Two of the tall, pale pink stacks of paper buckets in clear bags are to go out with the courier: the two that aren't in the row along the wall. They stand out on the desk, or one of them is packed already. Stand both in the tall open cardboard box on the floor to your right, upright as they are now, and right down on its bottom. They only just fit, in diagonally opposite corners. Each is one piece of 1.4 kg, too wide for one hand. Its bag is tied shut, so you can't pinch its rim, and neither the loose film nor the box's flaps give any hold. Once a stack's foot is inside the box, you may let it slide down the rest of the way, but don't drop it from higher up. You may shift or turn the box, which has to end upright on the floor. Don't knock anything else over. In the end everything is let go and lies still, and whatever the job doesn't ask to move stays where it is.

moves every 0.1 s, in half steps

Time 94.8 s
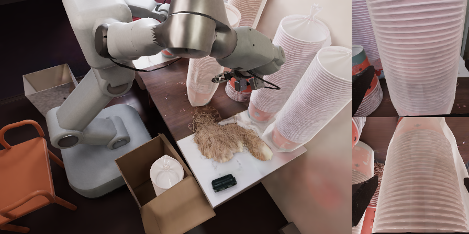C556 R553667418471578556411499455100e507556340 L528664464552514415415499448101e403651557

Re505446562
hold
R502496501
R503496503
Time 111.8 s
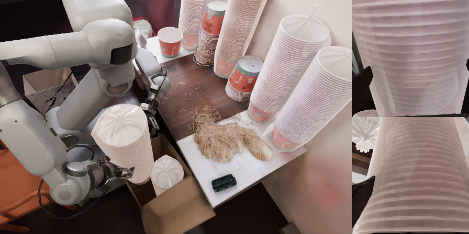C556 R451701330524578558409498541104e386582340 L460698354469512406405497531101e441680505

R513494519504496495500 L484470486493502501500
R513494519504496495500 L484470486493502501500
R513494519504496495500 L484470486493502501500
R495496491503498499500 L501486513496502500500
R478498462498498504500 L515504540500500500500
R471494443 L521500556
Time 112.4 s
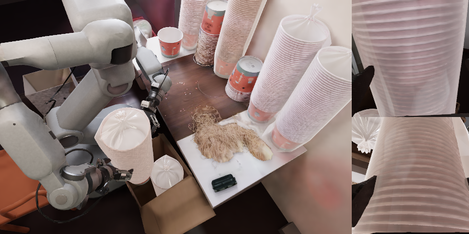C556 R450701328524577559408498540102e386582339 L461697356468511406405497532101e441680507

R470488440 L522494558
R476484445 L518478552
R484484442 L518478552
R488486449499502497514 L514482546
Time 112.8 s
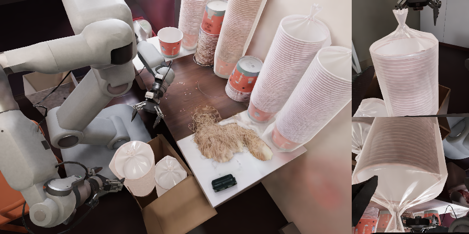C556 R443697317521578559408496539101e383591340 L465696369468512406405497532101e440677515

R495490458 L511486538e489494526
R496496474 L504490520
R499498487 L504494506
R500498496
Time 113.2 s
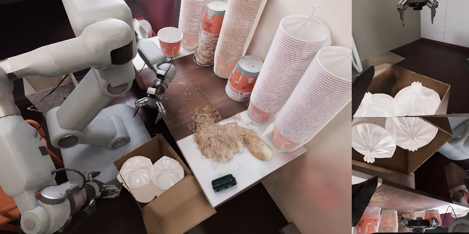C556 R442697313522578559408497539101e383596340 L467694372469512406405497531101e439676518

L496498498
L496498498
L496498498
hold
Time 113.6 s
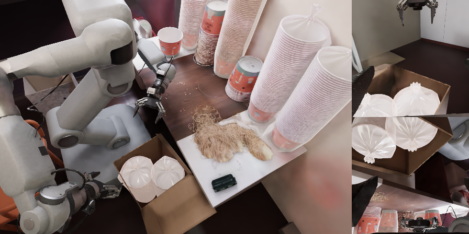C556 R442696313522578558408497539101e383596341 L467694372469512406405497531101e439676518

hold
hold
hold
hold
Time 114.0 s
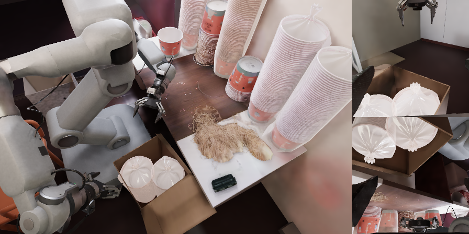C556 R442696313522578558408497540101e383596341 L466694372468512406405497531101e439676518

hold
hold
hold
hold
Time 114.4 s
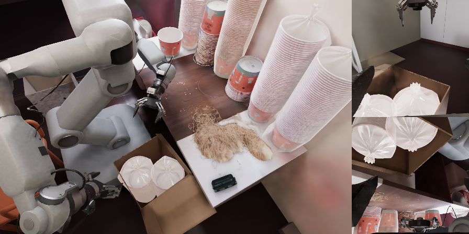C556 R442696313522578558408497540101e383596341 L466694372468512406405497531101e439676518

done
